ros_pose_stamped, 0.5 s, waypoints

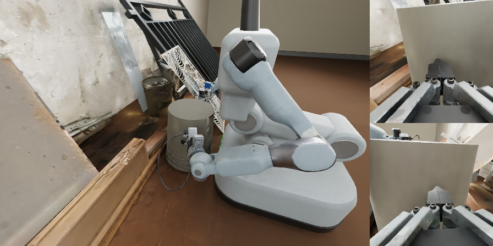R 264 -191 319, 16 98 -9, 98 -15 12, 0. L 228 107 318, 49 -86 -16, -87 -48 -9, 0. Camera 0 819 860, 26 -80 -55, -95 -31 0
right_pose: {position: {x: 0.2639, y: -0.1912, z: 0.3187}, orientation: {x: -0.530, y: -0.512, z: -0.540, w: 0.406}}
right_gripper: {position: 0.0000}
left_pose: {position: {x: 0.2279, y: 0.1065, z: 0.3178}, orientation: {x: 0.642, y: -0.411, z: 0.575, w: 0.298}}
left_gripper: {position: 0.0000}

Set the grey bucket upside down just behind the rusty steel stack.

right_pose: {position: {x: 0.2548, y: -0.1775, z: 0.3384}, orientation: {x: -0.524, y: -0.509, z: -0.546, w: 0.411}}
left_pose: {position: {x: 0.2257, y: 0.0921, z: 0.3411}, orientation: {x: 0.633, y: -0.411, z: 0.579, w: 0.308}}
